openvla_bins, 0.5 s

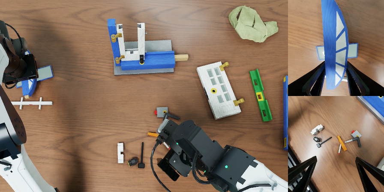R 74 138 804, -41 -1 91, 62 -73 27, 91. L -362 -64 932, -2 17 98, 97 -22 6, 43. Camera 901, 0 -34 -94

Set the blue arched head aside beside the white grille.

128 128 128 128 128 128 255 157 162 110 123 141 166 0
